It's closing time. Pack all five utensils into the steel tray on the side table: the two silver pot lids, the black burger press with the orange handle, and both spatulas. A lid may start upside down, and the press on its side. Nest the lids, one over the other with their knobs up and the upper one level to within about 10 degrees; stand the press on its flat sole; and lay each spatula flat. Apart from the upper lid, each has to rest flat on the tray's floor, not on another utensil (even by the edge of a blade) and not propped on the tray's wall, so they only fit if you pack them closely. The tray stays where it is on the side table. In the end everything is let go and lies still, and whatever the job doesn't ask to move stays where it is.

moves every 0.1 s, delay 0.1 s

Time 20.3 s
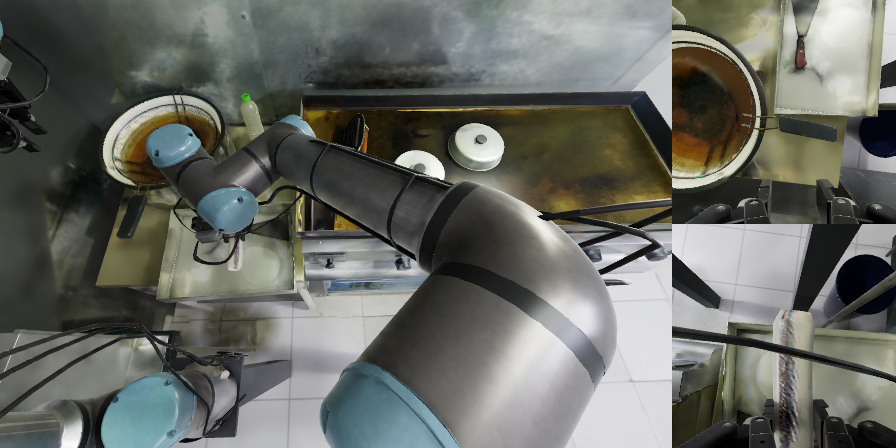C566 R433669314500599490401499485033 L348616347498600500516501401040

R396558493503501500490
R398562495
R405566496502501500490
R412569497502500500490
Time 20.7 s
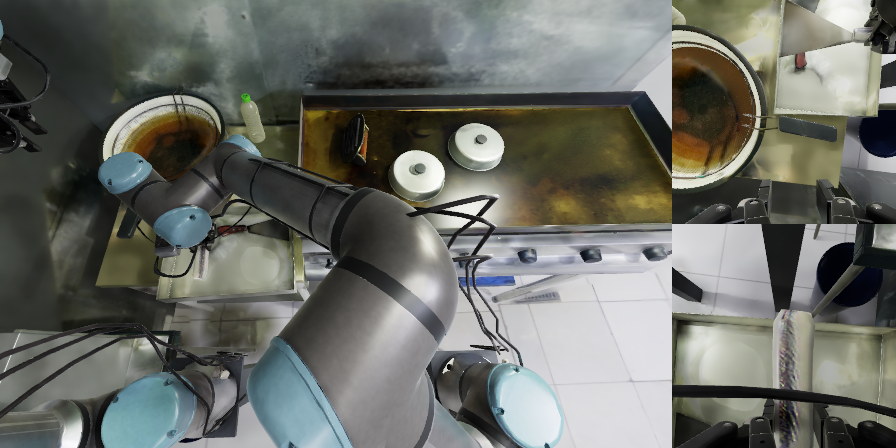C566 R408681312500600492401499485034 L349616347498600500516501401040

R428566497
R442562497
R460550497501500499490
R473540497
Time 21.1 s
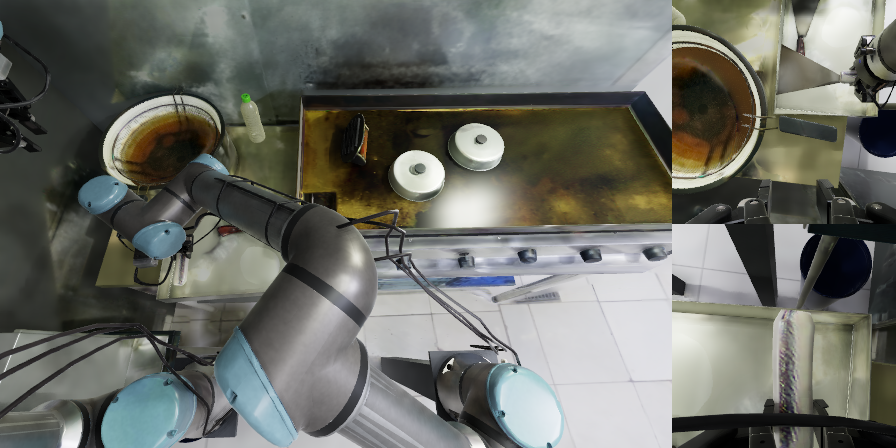C566 R389696311500600494401499485034 L349616347498600500516501401040

R484527498
R492517498
R496511499
R498507499
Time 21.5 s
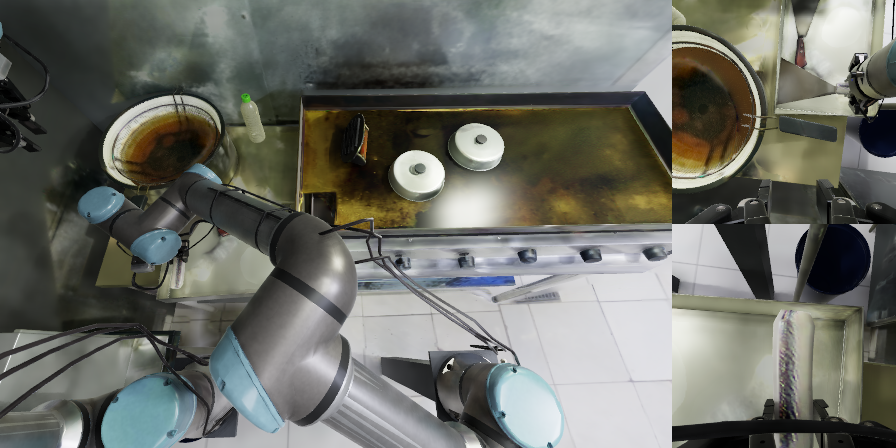C566 R384703311500600494401499485034 L349615347498600501516501401040

R499505499
R500504499
R500503499
R501502499
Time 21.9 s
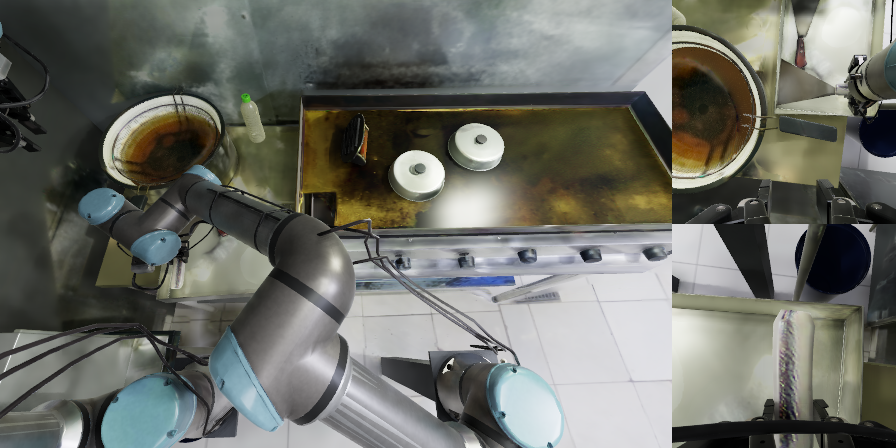C566 R384704310500600494401499485034 L349615347498600501516501401040

hold
hold
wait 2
R500503499
R500507499
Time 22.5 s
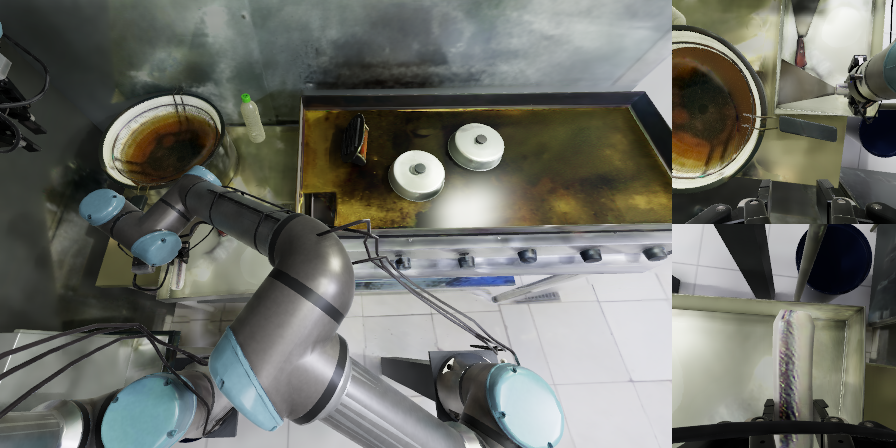C566 R384705310501600494401500485034 L349615347498600501516501401040

R500516499501500501490
R500526499
R500537499
R500545499
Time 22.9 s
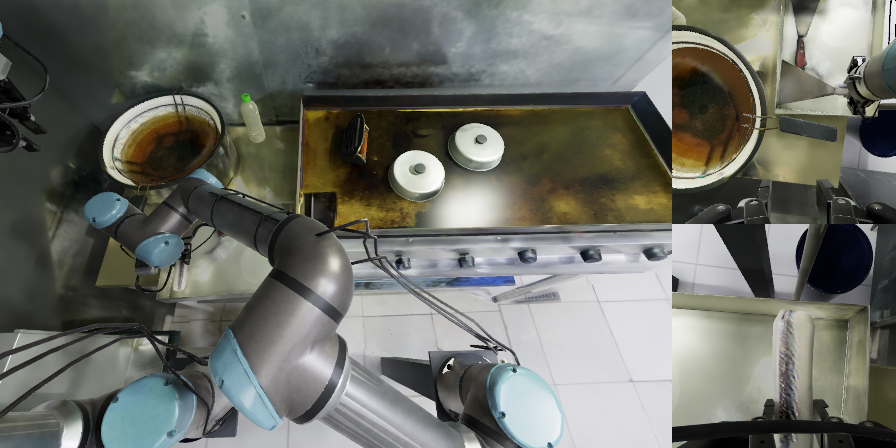C566 R384708310500600495401499485034 L349615347498600501516501401040

R500546499
R500546500
R500539500
R500532500
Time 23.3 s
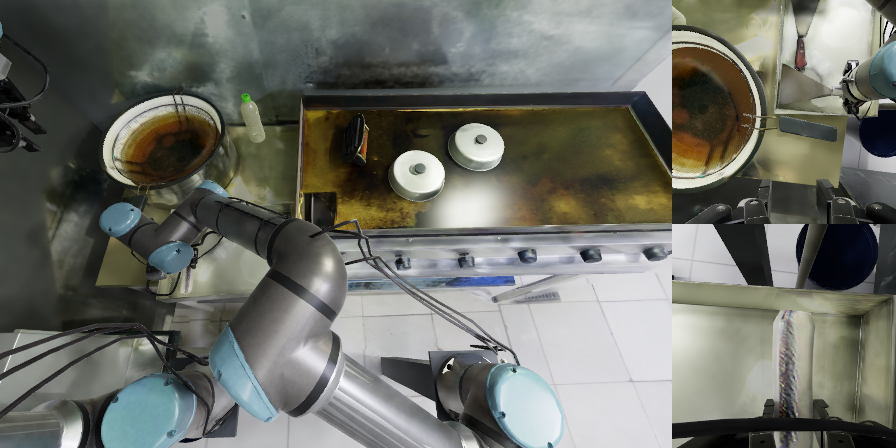C566 R384719310500600495401499485034 L349615347498600501516501401040

R500524500
R499517500
R499510500
R499506500
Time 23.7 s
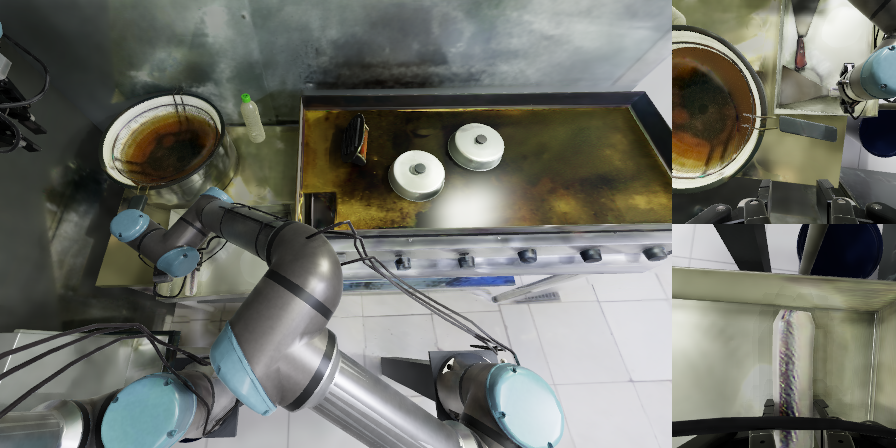C566 R385725310500600495401499485034 L349615347498600501516501401040

R499502501
hold
hold
hold
R499499501500500500514
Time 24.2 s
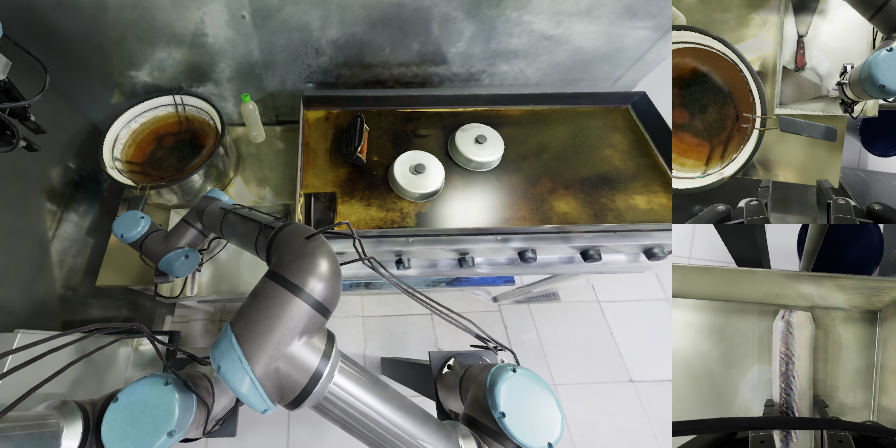C566 R384726310500600495401499485034 L349615347498600501516501401040

R499499501500500500511
R500500500500500500511
R500500500500500500511
R501497500500500500510
